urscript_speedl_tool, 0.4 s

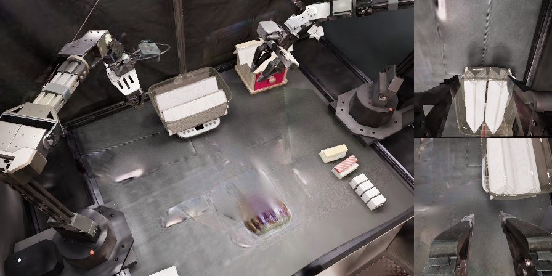R 144 726 723, -64 71 -30, -42 1 91, 33. L -205 726 635, 16 99 7, -46 1 89, 63. Camera 928, 0 82 57, 100 0 0

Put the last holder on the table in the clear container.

halt
